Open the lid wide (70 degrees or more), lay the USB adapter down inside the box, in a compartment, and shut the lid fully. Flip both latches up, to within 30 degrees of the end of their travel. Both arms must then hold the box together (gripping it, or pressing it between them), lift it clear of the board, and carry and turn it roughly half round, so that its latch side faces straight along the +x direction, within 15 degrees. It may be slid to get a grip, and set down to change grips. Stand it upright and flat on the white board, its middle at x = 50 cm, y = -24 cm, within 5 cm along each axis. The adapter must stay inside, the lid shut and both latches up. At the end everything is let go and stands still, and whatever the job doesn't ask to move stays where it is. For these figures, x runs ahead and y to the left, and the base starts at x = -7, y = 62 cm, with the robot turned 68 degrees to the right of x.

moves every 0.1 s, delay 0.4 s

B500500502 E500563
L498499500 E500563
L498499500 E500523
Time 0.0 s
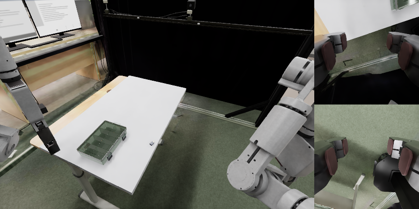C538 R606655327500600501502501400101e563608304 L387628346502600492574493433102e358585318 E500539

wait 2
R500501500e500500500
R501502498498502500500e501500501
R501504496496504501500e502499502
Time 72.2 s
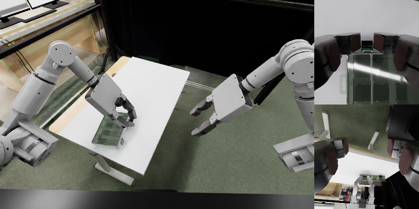C551 R547652350458591505489501401101e633608299 L469666361552585490480500402024e382610309 E500550

L498502501500499501509
L498501501
L497495501
L495490501
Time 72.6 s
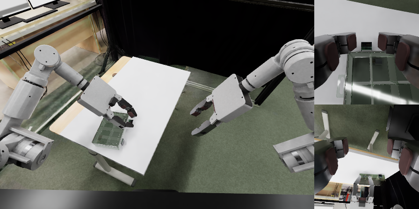C551 R547652350458591505489501401101e633608299 L468665361565575487481500402055e376614304 E500550

L494486502501500501500
L493483502
L495491502
L497500502
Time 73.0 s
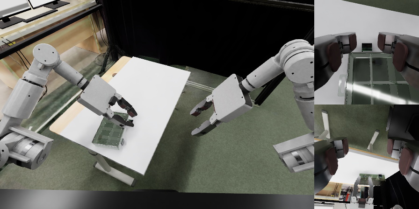C551 R547652350458591505489501401101e633608299 L469662362565575488482500402059e376613305 E500550

L498502501
L498502501
L498502501
L498502501
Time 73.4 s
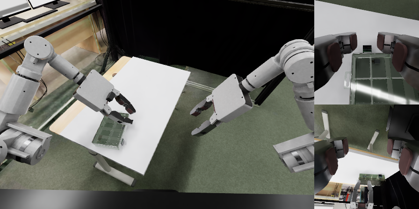C551 R547652350458591505489501401101e633608299 L467656362564576488481501402057e376611307 E500550

hold
hold
hold
hold
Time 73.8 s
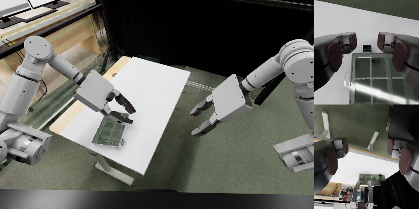C551 R547652350458591505489501401101e633608299 L467657362564576488481501402058e376611307 E500550

hold
hold
hold
hold
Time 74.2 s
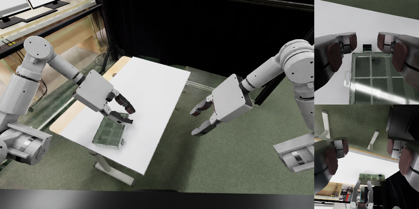C551 R547652350458591505489501401101e633608299 L467657362564576488482501402059e376611307 E500550

hold
hold
hold
hold
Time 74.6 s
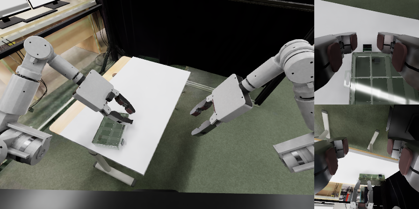C551 R547652350458591505489501401101e633608299 L467657362564576488482501402057e376611307 E500550

L504498499500499505500
L507496498501499509500
L514493489504502516500
L518492481505504522500
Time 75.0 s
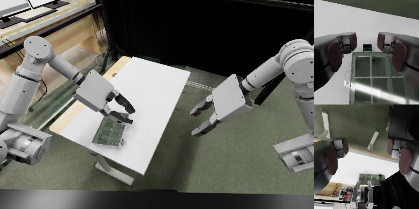C551 R547652350458591505489501401101e633608299 L467657362564576488482501402058e376611307 E500550

L520493469507509524500
L519497459508513525500
L519499458507515523500
L519499460507514522500
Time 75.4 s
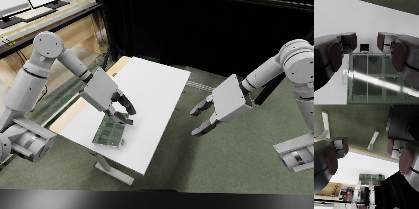C551 R547652350458591505489501401101e633608299 L469656359548587491482499402059e383606312 E500550

L513499472505510516500
L509499483503506509500
L504499492502502504500
L502499498
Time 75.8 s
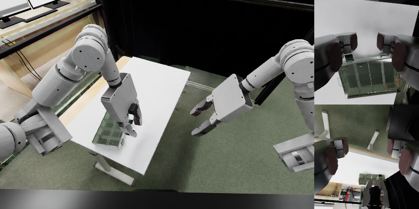C551 R547652350458591505489501401101e633608299 L476656342512599495465500406057e404597319 E500550

hold
hold
hold
hold
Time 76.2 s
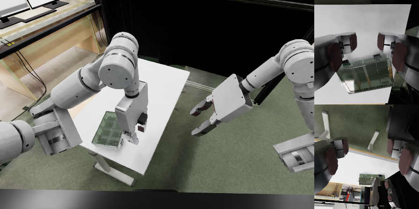C551 R547652350458591505489501401101e633608299 L479655335500600499458499409058e416593320 E500550

hold
B501498506
B501495511
B502493516
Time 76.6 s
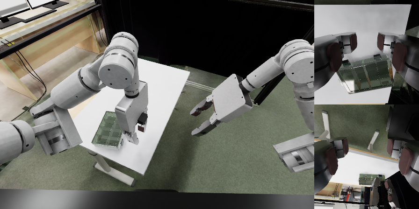C551 R547652350458591505489501401101e633608300 L480655335500600499458499409059e416593320 E500550

B502491519
B502490521
B503490522
B503490523
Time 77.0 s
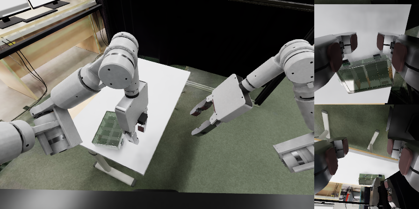C551 R547652351458591505489501401101e633608300 L479655335500600499458499409057e416593319 E500550

B503490523
B503490523
B502490523
B502490523
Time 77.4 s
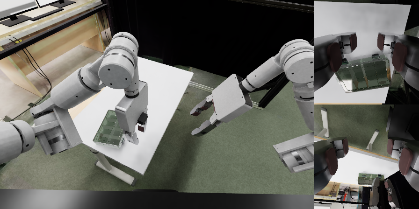C550 R551656356458591505489501401101e636611304 L483659341500600499457499410058e420596326 E500550

B502490523
B503490523
B503490523
B503490523
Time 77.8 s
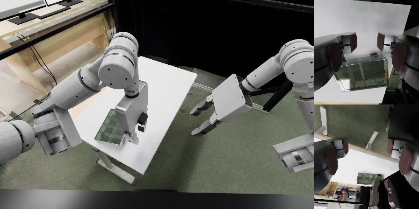C550 R551656356458591505489501401101e636611304 L483659341500600499457499410059e420596326 E500550

B503490523
B503490523
B502490523
B502490523
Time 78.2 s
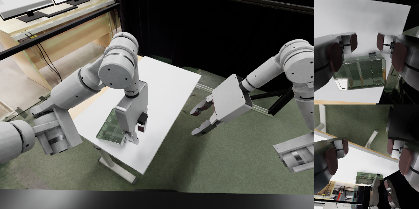C550 R545656352458591505489501401101e631612301 L477659337500600499458499409057e414596321 E500550

B502490523
B503490524
B503490524
B503490523
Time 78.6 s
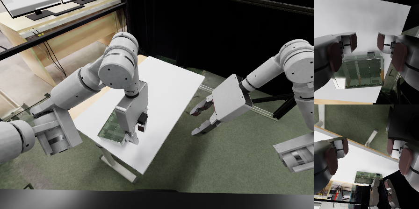C551 R547659350458591504491501400101e633614301 L479662334500600499459499409058e417599318 E500550

B502490523
B502489523
B502489523
B503489523
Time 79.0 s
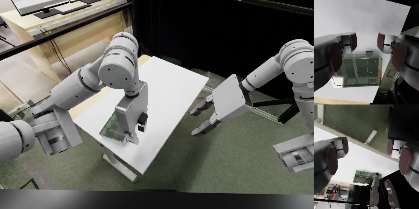C551 R544656350458591505488501401101e630611299 L476659335500600499457499410059e413596320 E500550

B503490524
B502493518
B501495512
B501497507
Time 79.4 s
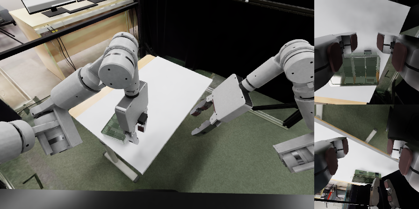C550 R547654352458591505490501401101e633610302 L479657336500600499459499409057e416594321 E500550

hold
hold
hold
hold
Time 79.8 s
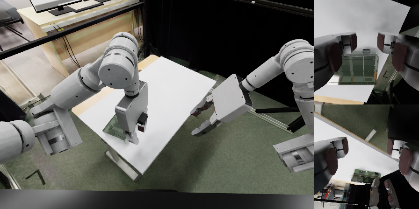C551 R549659348458591505489501401101e634615296 L481662333500600499457499410057e418599318 E500550

hold
hold
hold
hold
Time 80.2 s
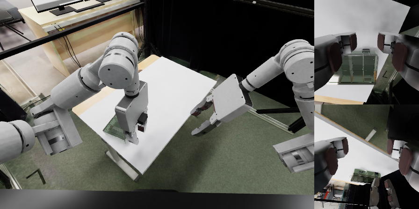C551 R549659348458591505489501401101e634615296 L481662333500600499457499410059e418599318 E500550

hold
hold
hold
L497505502
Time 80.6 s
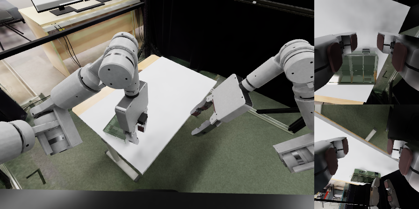C551 R549659348458591505489501401101e634615296 L481662333500600499457499410058e418599318 E500550

L495509504
L494514504501499502500
L493519504502498505500
L493521503503499508500
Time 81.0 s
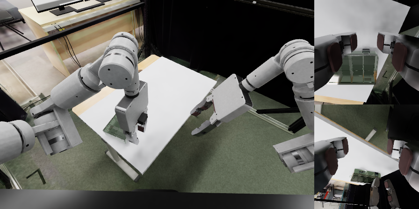C551 R549659348458591505489501401101e634615296 L481662333500600499457499410057e417600318 E500550

L494521502503500509500
L496518501503500507500
L497515500502500506500e515512489
L498508499501501503500e512511491
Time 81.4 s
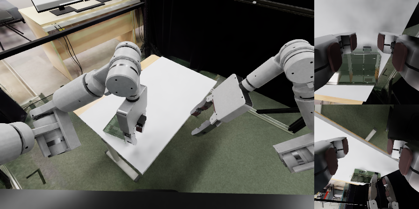C551 R549659348458591505489501401101e634615296 L477669335494600502459499409059e417601317 E500550

L501503497
hold
hold
hold
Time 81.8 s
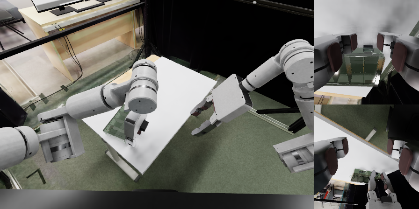C551 R549659348458591505489501401101e634615296 L476676336484599506459499409058e422603314 E500550

hold
hold
hold
hold
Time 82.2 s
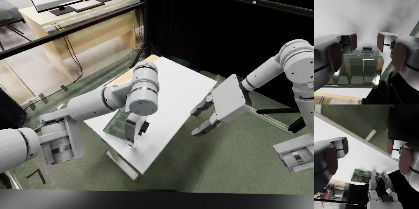C551 R549659348458591505489501401101e634615296 L476676335485599506459499409057e423605314 E500550

hold
L496501501
L492503502
L491504503
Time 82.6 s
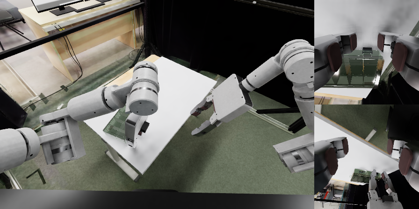C551 R549659348458591505489501401101e634615296 L476676335485599506459499409059e423605314 E500550

L490504503e497511494
L493503502500500500467e502512492
L498503500499500500466
L498502500
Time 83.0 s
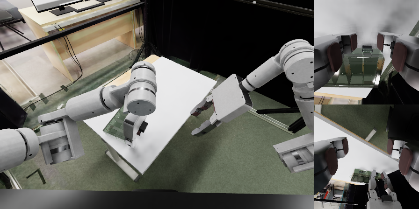C551 R549659348458591505489501401101e634615296 L474677336485599507458499409058e421605313 E500550

hold
L499501500
Le505507494
Le506508493
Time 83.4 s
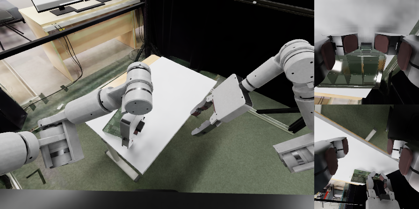C551 R549659348458591505489501401101e634615296 L471678337484599506458499409022e420609312 E500550

L501501499
L500500500499500497500
L500500500498500495500
L502498499495500487500
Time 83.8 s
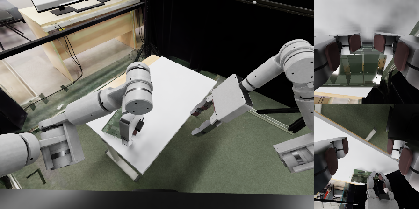C551 R549659348458591505489501401101e634615296 L470678338484598507458499409024e420610311 E500550

L503497498492500481500
L503495499491499479500
L501495499490499479500
L501495499491499480500
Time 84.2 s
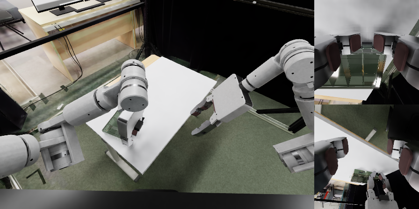C551 R549659348458591505489501401101e634615296 L471678337491600503458499409024e417612310 E500550

L501495500491498480500
L501496500493499485500e474509491
L499497500496499491500e483504495
L498499500498499496536
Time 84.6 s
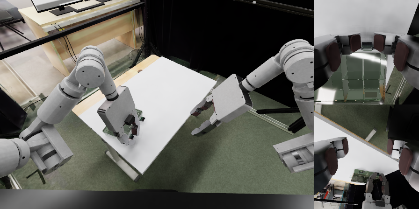C551 R549659348458591505489501401101e634615296 L473676336522597489457499410024e401619307 E500550

L499500500499500499536
L500499500500500500509
hold
L499501501503500509500
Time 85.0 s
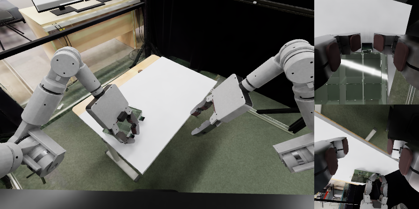C551 R549659348458591505489501401101e634615296 L474674336541589481458500409037e392623304 E500550

L498504501507500517500
L499504501512501524500
L497505501514501530500
L499504502513502528500
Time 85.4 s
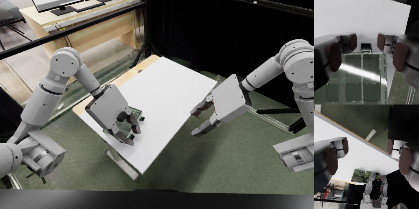C551 R549659348458591505489501401101e634615296 L473675336538590481458499409058e393622304 E500550

L499505501511502526500
L499503501506501515467
L501500501502501503467
L499500501
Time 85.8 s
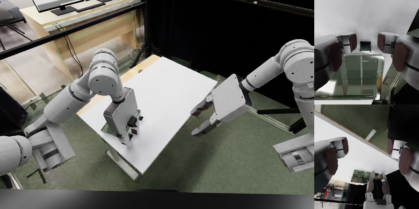C551 R549659348458591505489501401101e634615296 L471677337502600498459499409058e409615310 E500550

L499501500500500500507
hold
L499501500e504506495
Le505507494
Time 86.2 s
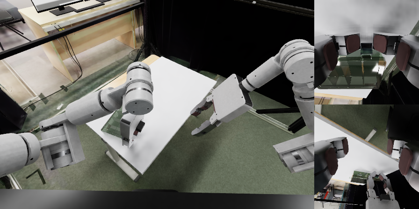C551 R549659348458591505489501401101e634615296 L471678337484599506458499409021e421610311 E500550

hold
L501499500498500496500
L501499500496500492500
L501498500494499485500
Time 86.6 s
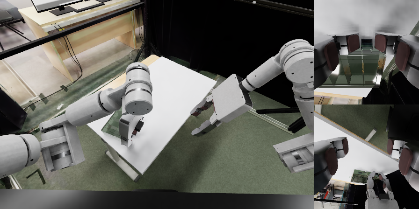C551 R549659348458591505489501401101e634615296 L470679338484598507458499409025e420611310 E500550

L503496499492499480500
L501495499491499479500
L502495499491499480500
L501495500491499480500e462513490
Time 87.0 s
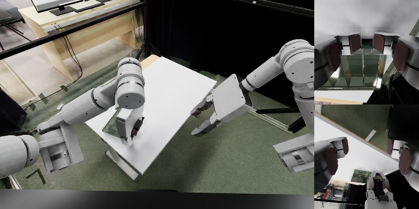C551 R549659348458591505489501401101e634615296 L471678338493600502458499409024e416613310 E500550

L501494500491499479500e464512488
L499494501491499480500
L499495500490499480500
L498495501492498483500
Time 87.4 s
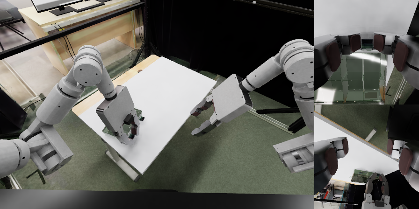C551 R549659348458591505489501401101e634615296 L473676336524596488457499410024e401620307 E500550

L498496500494498487500
L499499499496499493536
L498502500499500499536
L499501500500500500509
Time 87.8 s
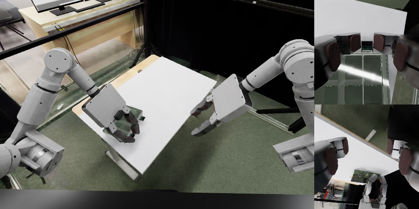C551 R549659348458591505489501401101e634615296 L474672336552582475457500410024e389624302 E500550

hold
L498495501
L497489501500500501500
L496484502
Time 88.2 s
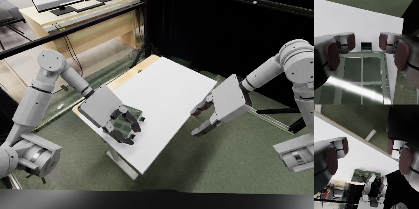C551 R549659348458591505489501401101e634615296 L474671336559575472458499409059e386626300 E500550

L495481503501500501500
L497489503
L499498501
hold
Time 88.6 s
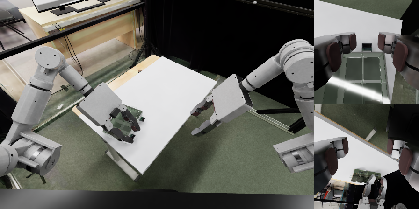C551 R549659348458591505489501401101e634615296 L474668336559575472458499409060e386625301 E500550

hold
hold
hold
hold
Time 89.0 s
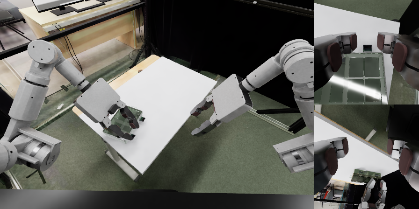C551 R549659348458591505489501401101e634615296 L473663337559576473458500409058e386622303 E500550

hold
hold
hold
hold
